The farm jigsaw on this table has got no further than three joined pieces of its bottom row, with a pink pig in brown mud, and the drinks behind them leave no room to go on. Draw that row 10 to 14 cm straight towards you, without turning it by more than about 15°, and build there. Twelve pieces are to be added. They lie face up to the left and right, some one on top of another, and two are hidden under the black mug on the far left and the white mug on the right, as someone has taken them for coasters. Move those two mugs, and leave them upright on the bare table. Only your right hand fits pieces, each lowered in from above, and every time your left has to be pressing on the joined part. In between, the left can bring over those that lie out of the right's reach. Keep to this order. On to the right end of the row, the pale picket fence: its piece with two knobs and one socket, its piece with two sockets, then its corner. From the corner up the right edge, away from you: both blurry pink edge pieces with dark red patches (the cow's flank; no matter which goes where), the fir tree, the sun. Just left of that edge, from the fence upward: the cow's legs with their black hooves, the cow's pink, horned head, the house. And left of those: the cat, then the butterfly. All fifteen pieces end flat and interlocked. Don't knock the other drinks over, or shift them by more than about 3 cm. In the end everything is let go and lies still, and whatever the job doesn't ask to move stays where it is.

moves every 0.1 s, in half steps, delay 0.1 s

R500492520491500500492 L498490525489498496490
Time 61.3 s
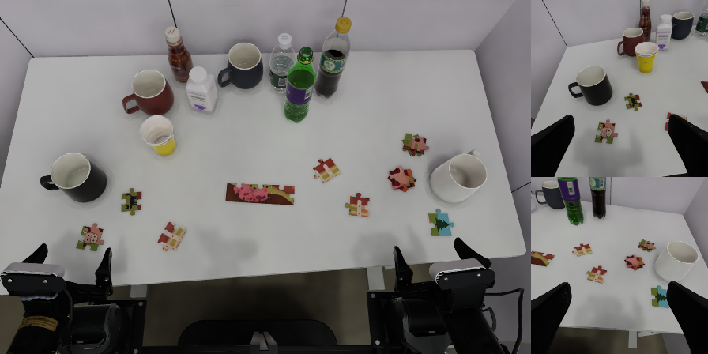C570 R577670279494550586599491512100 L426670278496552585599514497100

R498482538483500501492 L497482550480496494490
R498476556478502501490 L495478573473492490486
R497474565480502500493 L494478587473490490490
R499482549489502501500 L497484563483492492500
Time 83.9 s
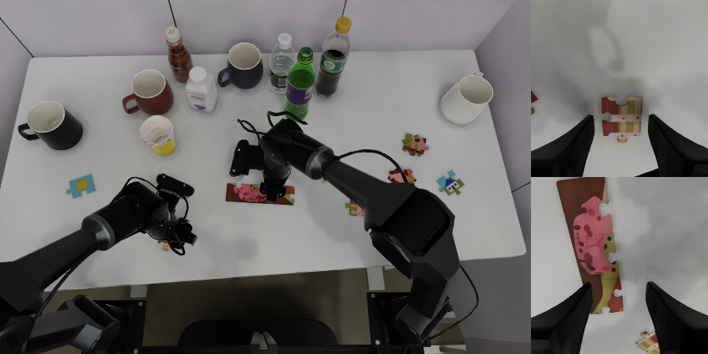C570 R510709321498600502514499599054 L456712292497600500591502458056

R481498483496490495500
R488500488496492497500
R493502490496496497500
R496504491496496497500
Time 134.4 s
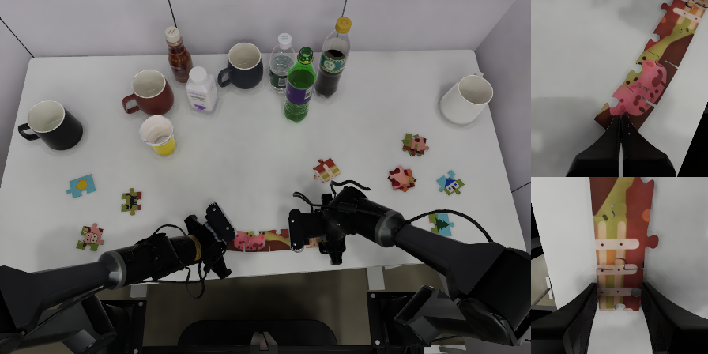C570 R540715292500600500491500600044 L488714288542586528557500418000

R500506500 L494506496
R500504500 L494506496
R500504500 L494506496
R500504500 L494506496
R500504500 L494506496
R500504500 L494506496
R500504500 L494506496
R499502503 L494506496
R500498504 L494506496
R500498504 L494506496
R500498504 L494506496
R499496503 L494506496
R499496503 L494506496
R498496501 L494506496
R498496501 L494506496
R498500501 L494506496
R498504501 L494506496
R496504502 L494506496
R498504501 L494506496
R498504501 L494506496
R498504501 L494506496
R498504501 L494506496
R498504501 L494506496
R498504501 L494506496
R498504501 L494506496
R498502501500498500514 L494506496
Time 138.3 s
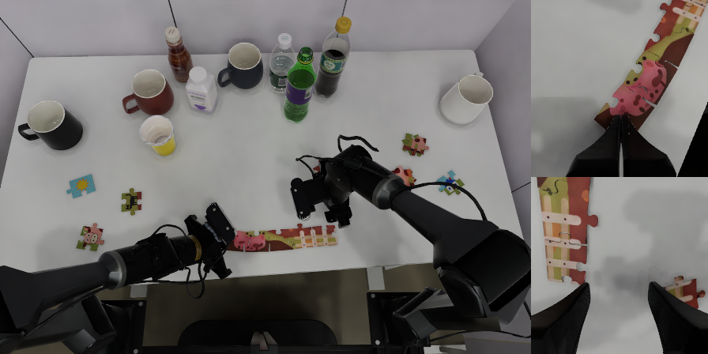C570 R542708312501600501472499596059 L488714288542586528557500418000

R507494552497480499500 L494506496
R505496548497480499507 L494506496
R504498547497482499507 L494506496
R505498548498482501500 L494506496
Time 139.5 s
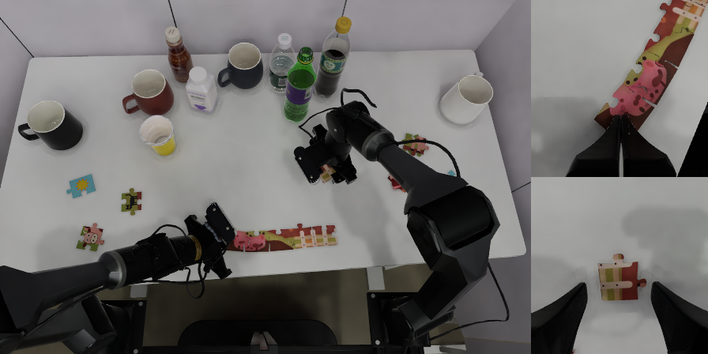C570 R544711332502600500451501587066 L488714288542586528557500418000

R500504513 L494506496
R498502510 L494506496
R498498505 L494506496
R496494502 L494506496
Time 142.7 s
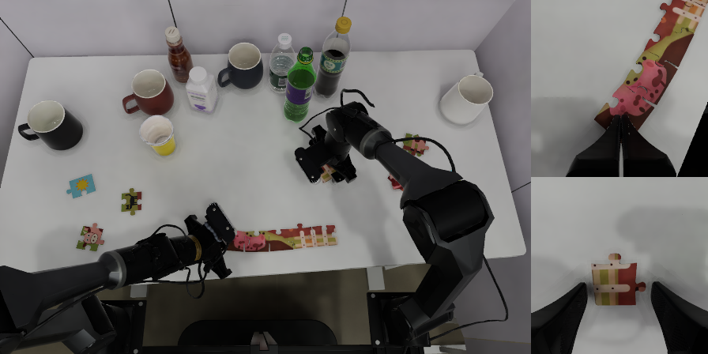C570 R545714333501600500449501586066 L488714288542586528557500418000

R499508498 L494506496
R499504498 L494506496
R499504498 L494506496
R499504498500498500481 L494506496
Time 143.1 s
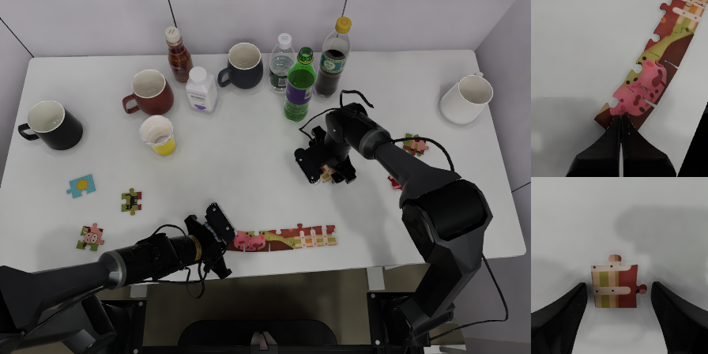C570 R545715333501600499449501586066 L488714288542586528557500418000

R500504500503498501481 L496506495
R501488497500498500491 L496506495
R500472500500498500493 L494506496
R505462482500504500493 L494506496
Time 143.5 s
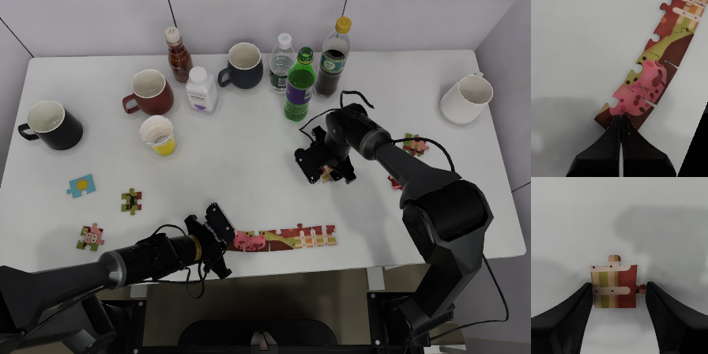C570 R545715333501600500449501586054 L488714288542586528557500418000

R508450470501510502493 L494506496
R514456445501520502490 L496506495
R520468424500526500490 L496506495
R519480432500524500490 L494506496
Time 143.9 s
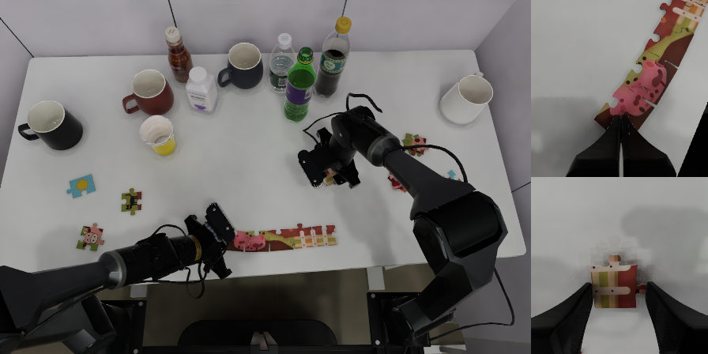C570 R546710327501600500455500589054 L488714288542586528557500418000

R518484434501524502490 L494506496
R519488432503526501490 L494506496
R520490424503530501490 L494506496
R512490450504522503490 L494506496
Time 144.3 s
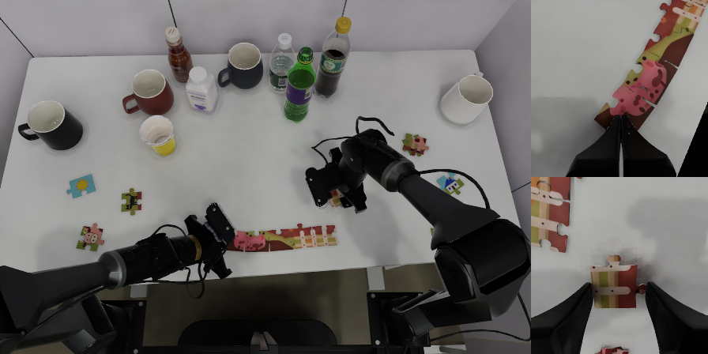C570 R550709312502600498471503596054 L488714288542586528557500418000

R512492455504520503490 L494506496
R512496455505518502490 L494506496
R510498451504518503490 L494506496
R509498458503518501490 L494506496
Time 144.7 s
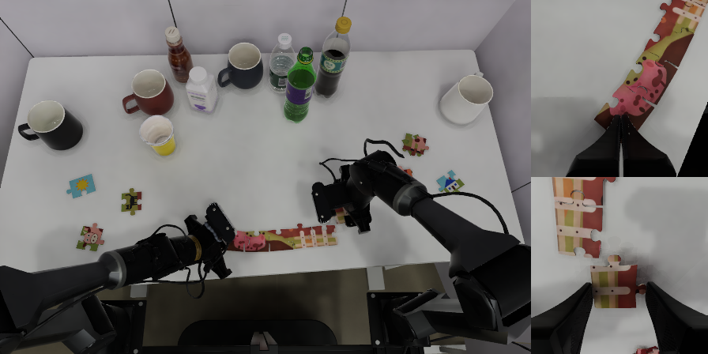C570 R553710303502600498482502598054 L488714288542586528557500418000

R508496470503514501490 L494506496
R505500478504510503490 L494506496
R504502485505506502490 L496506495
R502504490505506502490 L495506494
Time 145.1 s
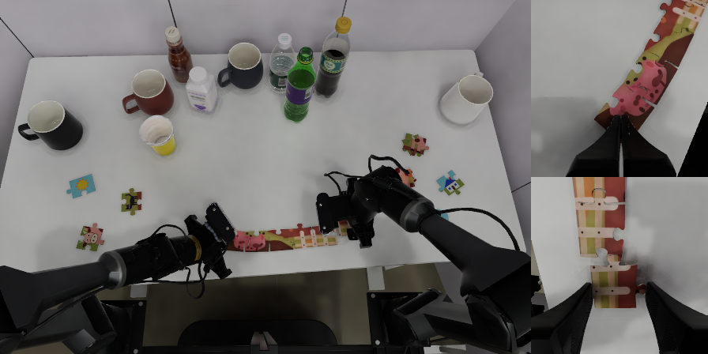C570 R554711298502600498488502599054 L488714288542586528557500418000

R500502491505506502490 L494506496
R501502493 L494506496
R501502493503504501490 L494506496
R500502496 L494506496
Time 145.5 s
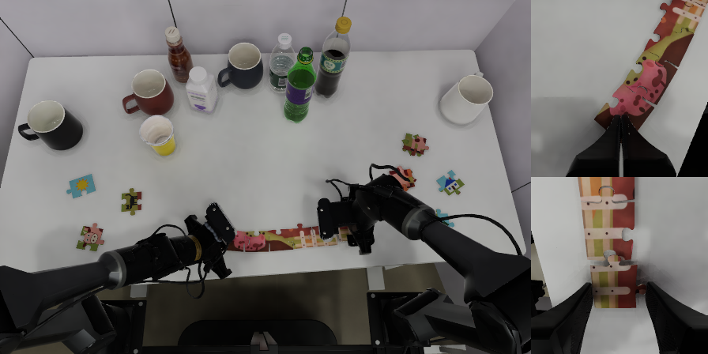C570 R555713296501600498492502600054 L488714288542586528557500418000

L494506496
R499494503 L494506496
R499494503 L494506496
R499492503 L494506496
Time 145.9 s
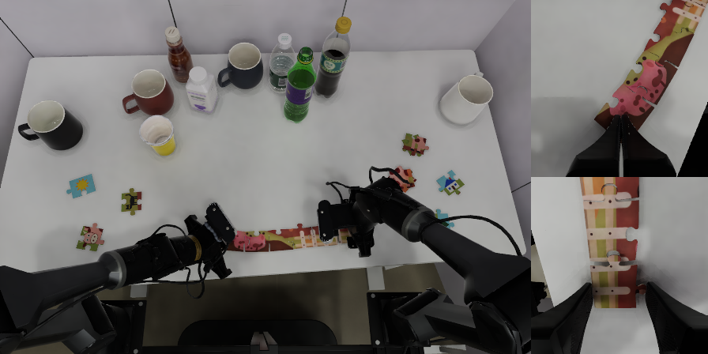C570 R555713295501600498493502600054 L488714288542586528557500418000

R499494503 L494506496
R499496503 L494506496
L496506495
L496506495
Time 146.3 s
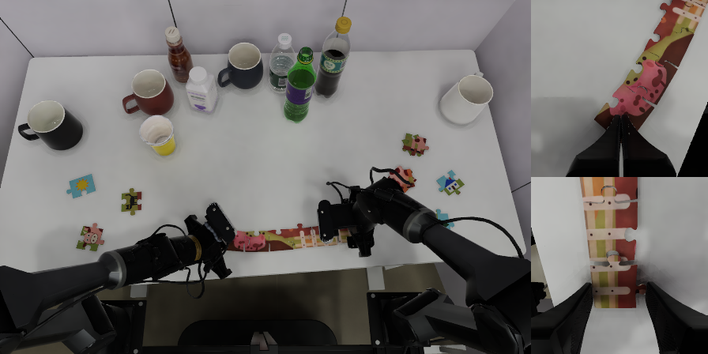C570 R555713295501600499493501600054 L488714288542586528557500418000

R499502498 L494506496
R500506496 L494506496
R500508496 L494506496
R501510497 L494506496
R502508499 L494506496
R502506499 L494506496
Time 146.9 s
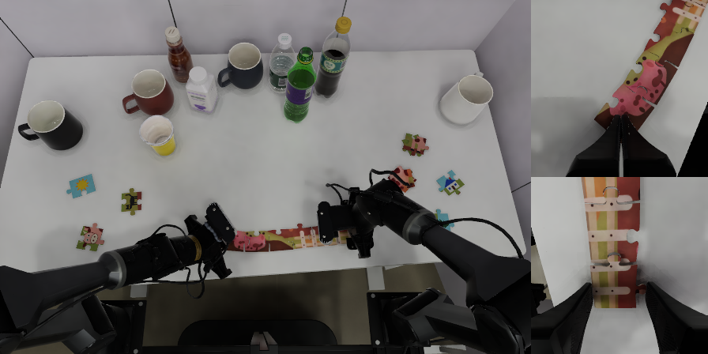C570 R555713295500600500493500600054 L488714288542586528557500418000

R502506499 L496506495
R502504499 L496506495
R502506499 L494506496
R502508499 L494506496
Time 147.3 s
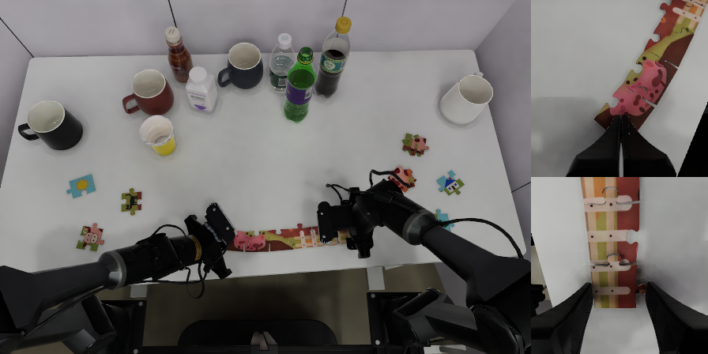C570 R555714295500600500493500600054 L488714288542586528557500418000

R502510499 L494506496
R502512499 L494506496
R502510499 L494506496
R502506499 L494506496
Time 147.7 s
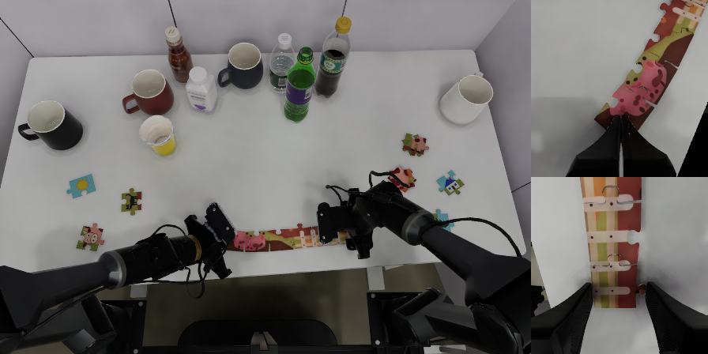C570 R555715294500600500493500600054 L488714288542586528557500418000

R503504501 L494506496
L494506496
L494506496
L494506496
L496506495
L494506496
R500502500500498500514 L494506496
R500500500500498500513 L494506496
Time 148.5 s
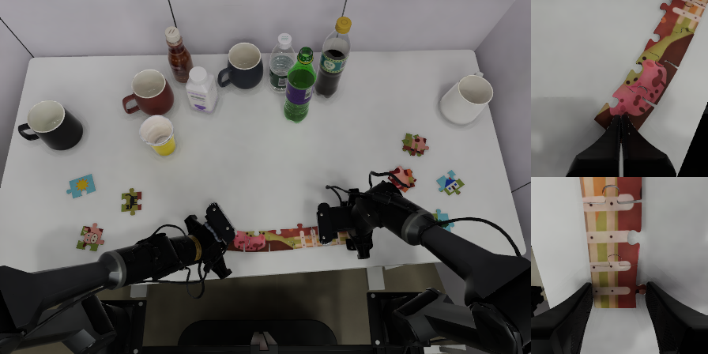C570 R555715295500600500493500600056 L488714288542586528557500418000

R500500500500500500508 L495506494
R502500495 L496506495
R502486495 L494506496
R502470495 L494506496
R511460506497512499500 L494506496
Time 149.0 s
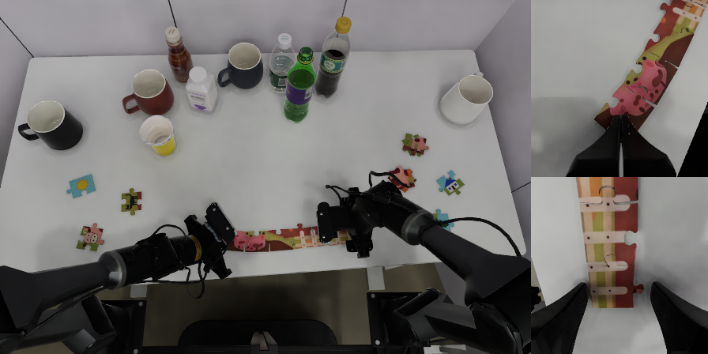C570 R555715295500600501492499600065 L488714288542586528557500418000

R520454519498526501500 L494506496
R528462527500538500500 L494506496
R532472531501546502500 L494506496
R535480532501548502500 L494506496
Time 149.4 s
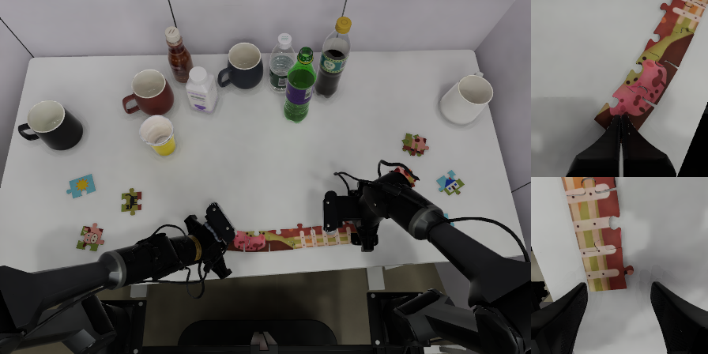C570 R559709299501600500509500600065 L488714288542586528557500418000

R536486534501550502500 L494506496
R536490534499550503500 L494506496
R538492533498550501500 L494506496
R537492531498550501500 L494506496
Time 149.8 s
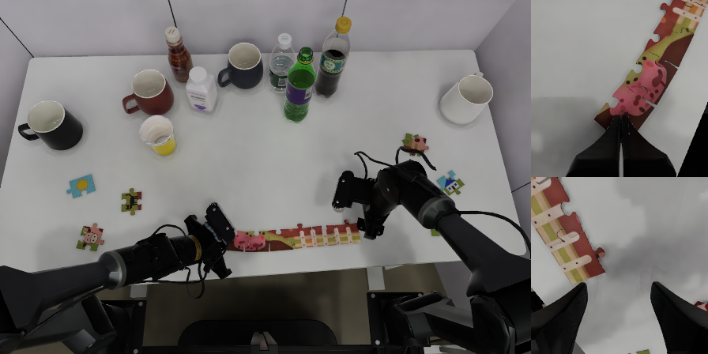C570 R564708304501600501532499595065 L488714288542586528557500418000

R535492532499550503500 L494506496
R535492532499550503500 L494506496
R536492534499550503500 L494506496
R536492534499550503500 L494506496
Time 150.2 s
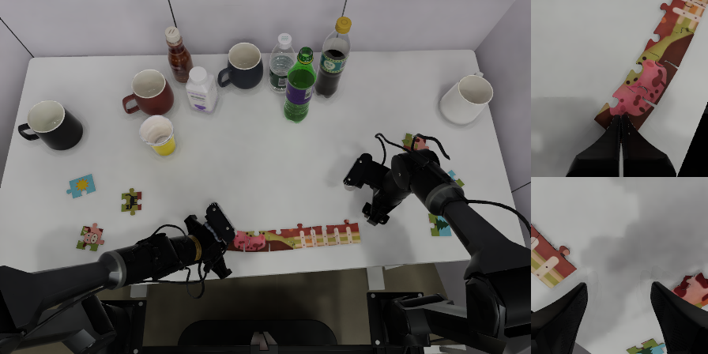C570 R571708310501600501559499580065 L488714288542586528557500418000

R536492534499552503500 L494506496
R536492534499552503500 L494506496
R536492534499552503500 L496506495
R535492532499550503500 L496506495
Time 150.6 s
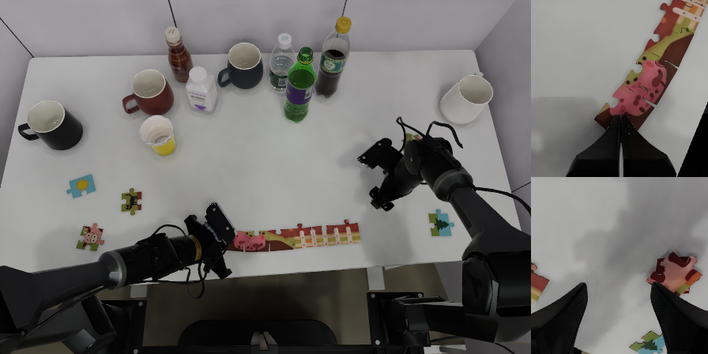C570 R578708316501600501579499561065 L488714288542586528557500418000

R535492532499550503500 L494506496
R535492532499552503500 L494506496
R532492531499550503500 L494506496
R522492523499536503500 L494506496
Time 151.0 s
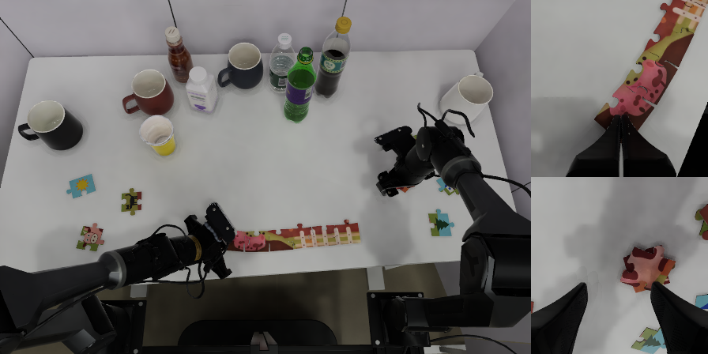C570 R584709321501600500593499537065 L488714288542586528557500418000

R517494518499530503500 L494506496
R517496517499528503500 L494506496
R517496517500526504500 L496506495
R516496515500524504500 L496506495
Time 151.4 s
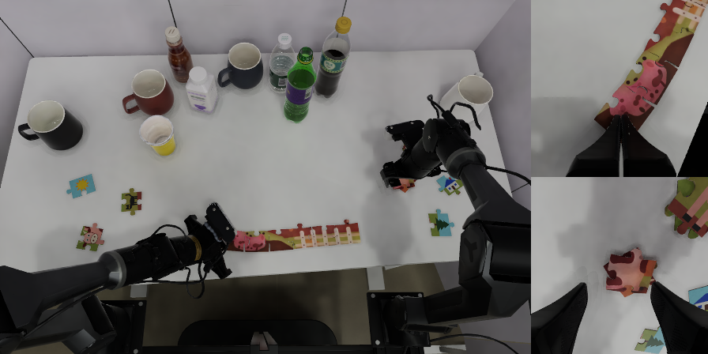C570 R587709324501600500597499523065 L488714288542586528557500418000

R510498511499518503500 L494506496
R507502510499516503500 L494506496
R506504508501514502500 L494506496
R507506510501514502500 L494506496
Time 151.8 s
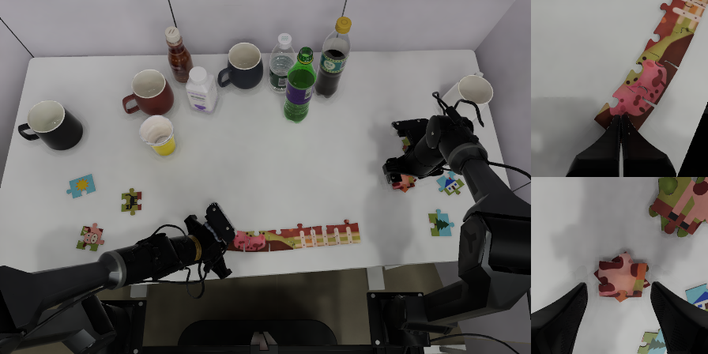C570 R588711325500600498599500515065 L488714288542586528557500418000

R504502509502510504500 L494506496
R503498507504506503500 L494506496
R502492508 L494506496
R500492509 L494506496
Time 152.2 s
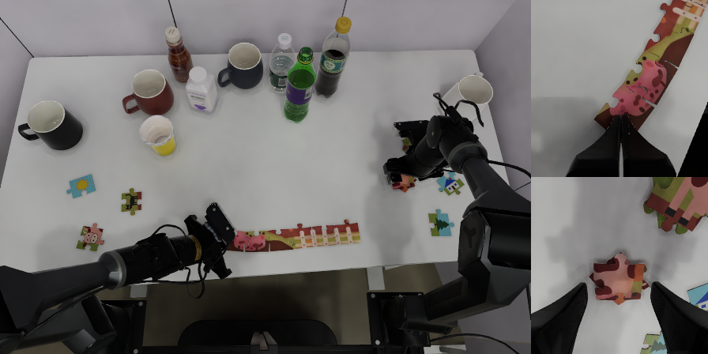C570 R589712325500600498599500512065 L488714288542586528557500418000

R499492507 L494506496
R499492507 L496506495
R501492506 L495506494
R501492506 L494506496
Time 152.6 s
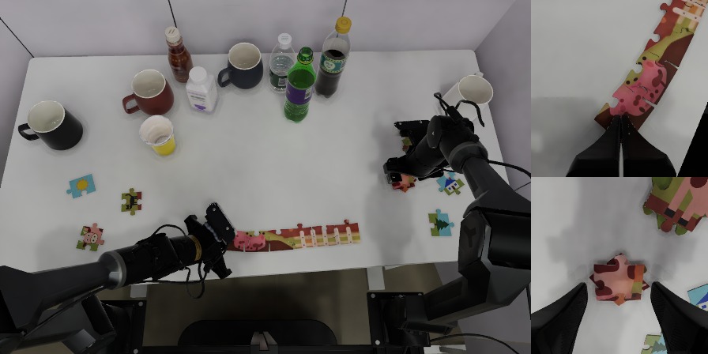C570 R589712326499600498599501511065 L488714288542586528557500418000

R500494504 L494506496
R499496503 L494506496
L494506496
L494506496
R500504500 L494506496
R499510498 L494506496
R499516498 L494506496
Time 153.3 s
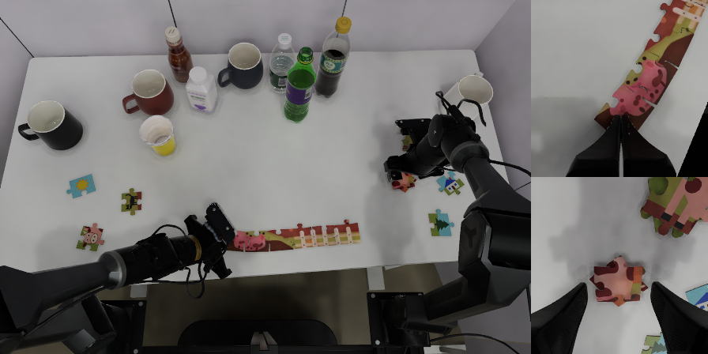C570 R589711327499600500599501511065 L488714288542586528557500418000

R497522495497502499500 L494506496
R497522493 L494506496
R498520490 L494506496
R498518490 L494506496
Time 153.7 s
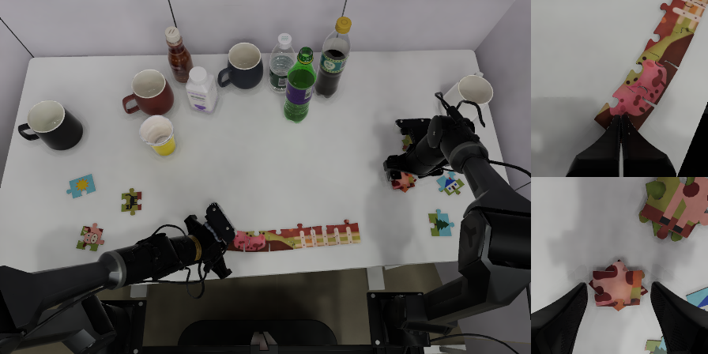C570 R589712327499600501600500510065 L488714288542586528557500418000

R498516490 L496506495
R498514492 L496506495
R498514492 L494506496
R498512492 L494506496
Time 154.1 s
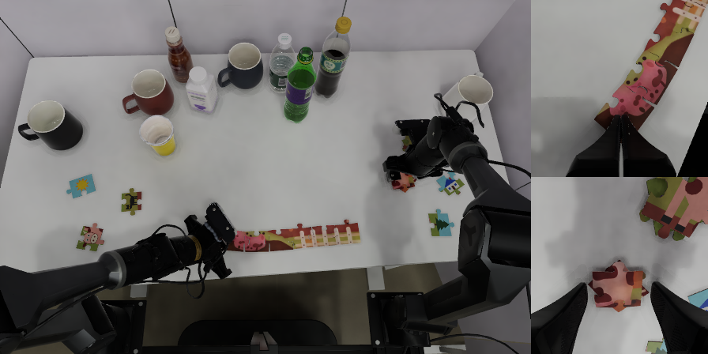C570 R589713327499600500600501509065 L488714288542586528557500418000

R499506494 L494506496
R499502498 L494506496
L494506496
L494506496
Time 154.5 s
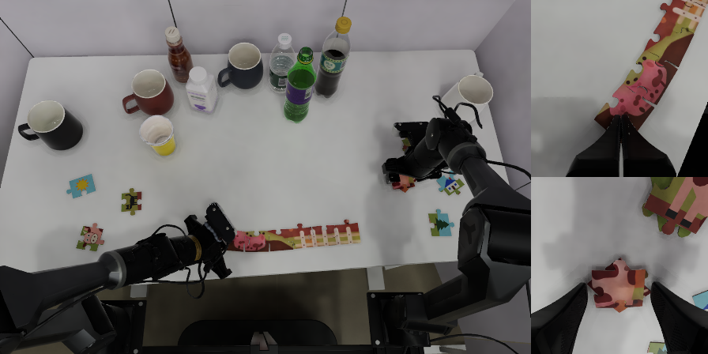C570 R589714326499600499600501509065 L488714288542586528557500418000

R500500500502500499479 L496506495
R500500500502500499479 L496506495
R500500500500500500490 L496506495
R500498500500500500494 L494506496
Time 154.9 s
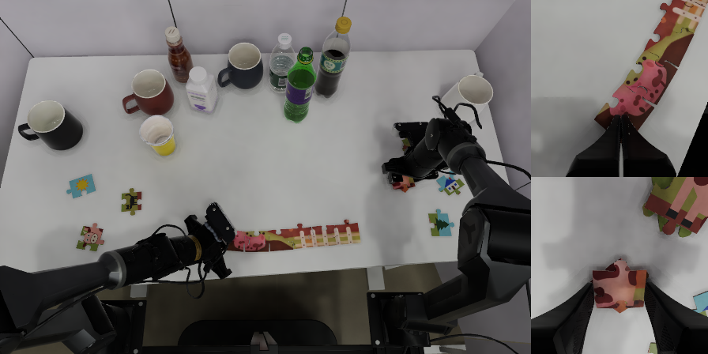C570 R589714326499600499600501509051 L488714288542586528557500418000

R500498500500500500494 L494506496
R500500500500500500494 L494506496
R500484500500500500504 L494506496
R500468500 L494506496
R482462491500500500490 L494506496
R465458481 L494506496
R444468466 L494506496
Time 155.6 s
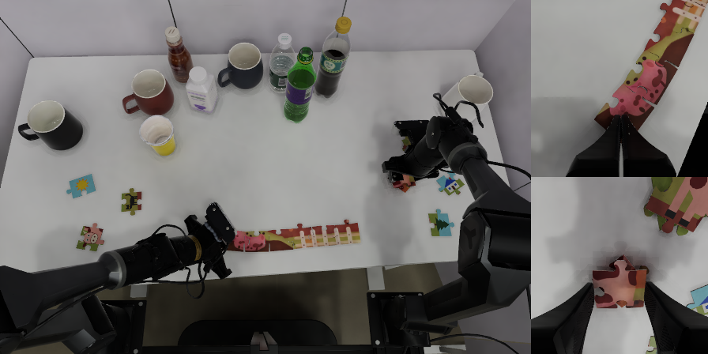C570 R587711326499600500600501509051 L488714288542586528557500418000

R433480456 L494506496
R436490453 L494506496
R436494453498504501490 L496506495
R433496452 L495506494
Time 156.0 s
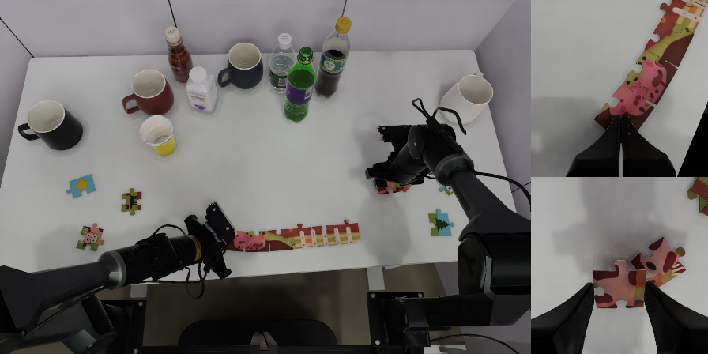C570 R575708319499600500600501509051 L488714288542586528557500418000

R429496452 L494506496
R452496467 L494506496
R455500470 L494506496
R455502470 L494506496
